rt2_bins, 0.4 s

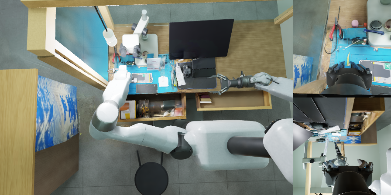R 308 -41 184, 0 99 -17, -100 0 0, 89. L 430 513 27, 33 12 -94, 6 -99 -11, 21. Camera 144 357 1164, 10 0 -100, -3 -100 0

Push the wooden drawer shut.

0 128 128 128 128 128 128 1 128 128 142 128 128 128 191
